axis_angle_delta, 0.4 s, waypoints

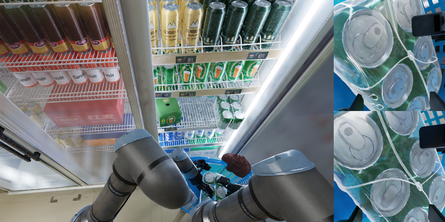R 317 -312 -158, 37 37 -85, 61 59 52, 88. L 286 -220 -161, -44 -53 -73, -56 -47 68, 88. Camera 73 2 890, 60 0 -80, -1 -100 0

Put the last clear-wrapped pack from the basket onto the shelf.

right position: 0.0 1.7 2.6; rotation: 0.91 0.41 -0.02 3.0
left position: 0.0 0.1 3.6; rotation: -0.44 0.48 0.76 3.2
